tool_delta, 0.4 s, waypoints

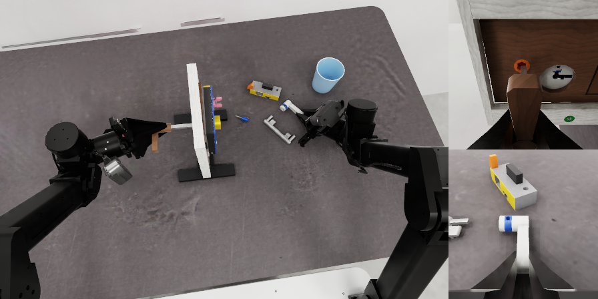R 212 737 386, -59 49 64, 73 -1 68, 10. L -145 575 267, 93 1 36, -1 100 -1, 17. Camera 747, -1 94 35, 100 1 0

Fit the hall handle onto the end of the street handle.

R556497465489490511490 L500500500500500500483
